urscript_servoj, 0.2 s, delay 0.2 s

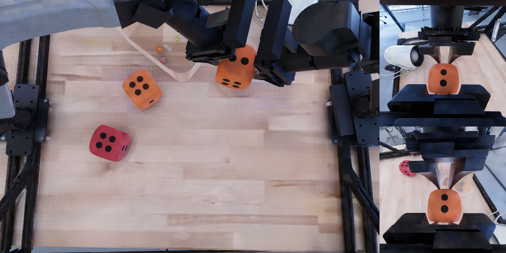R joints -14 71 52 -28 5 5, 65 -152 172, 20 65 -73, 96 -30 -1, 24. L joints 19 123 116 -45 20 24, 97 -59 182, -18 -65 -74, -96 27 -1, 25. Camera -118 1 695, 12 1 -99, -3 -100 -1
servoj([-0.2460, 1.2401, 0.9088, -0.4913, 0.0813, 0.0955]) # right
rq_move(171) # right
servoj([0.3340, 2.1427, 2.0252, -0.7831, 0.3461, 0.4213]) # left
rq_move(170) # left

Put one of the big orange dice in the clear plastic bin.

servoj([-0.4160, 1.4427, 1.2036, -0.4549, -0.1404, -0.1375]) # right
rq_move(170) # right
servoj([0.4192, 1.9890, 1.9373, -0.8062, 0.3325, 0.3986]) # left
